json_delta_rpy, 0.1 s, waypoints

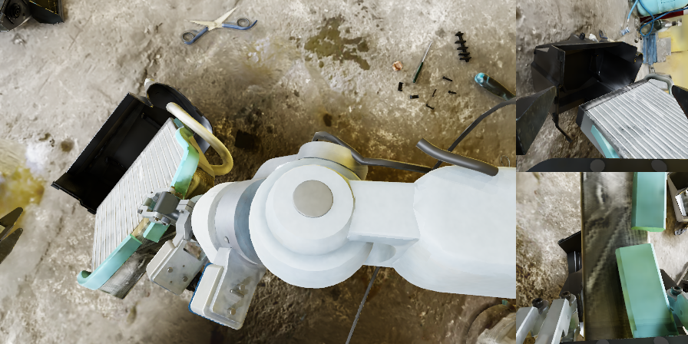R 320 89 342, 5 52 -85, 45 75 49, 44. L 320 297 268, 80 -41 -44, 28 -39 87, 100. Camera 306 8 878, 14 -11 -98, -1 -99 11

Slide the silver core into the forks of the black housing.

{"right": {"position": {"x": 25.4, "y": 14.8, "z": -48.2}, "rotation": {"roll": 0.0, "pitch": -0.1, "yaw": 0.1}, "grip": 0.00}, "left": {"position": {"x": 0.2, "y": -0.2, "z": 0.0}, "rotation": {"roll": -0.3, "pitch": 0.2, "yaw": 0.3}, "grip": 1.00}}
